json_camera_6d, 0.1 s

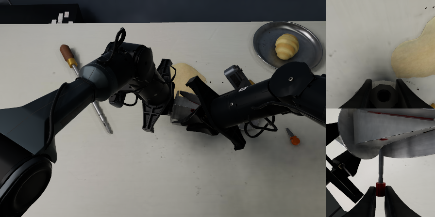R 56 29 566, -64 27 72, 60 76 25, 9. L 9 -6 661, 31 34 89, 26 -93 27, 26. Camera 640, 0 -49 -87
{"right": {"position": [0.056, 0.029, 0.566], "rotation": [0.479, -0.593, 0.647, 0.603, 0.758, 0.248], "gripper": 0.009}, "left": {"position": [0.009, -0.006, 0.661], "rotation": [-0.916, -0.143, 0.376, 0.255, -0.929, 0.269], "gripper": 0.026}}

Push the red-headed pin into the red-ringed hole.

{"right": {"position": [0.057, 0.030, 0.571], "rotation": [0.488, -0.576, 0.655, 0.593, 0.770, 0.236], "gripper": 0.000}, "left": {"position": [0.010, -0.006, 0.661], "rotation": [-0.916, -0.143, 0.376, 0.255, -0.929, 0.269], "gripper": 0.000}}
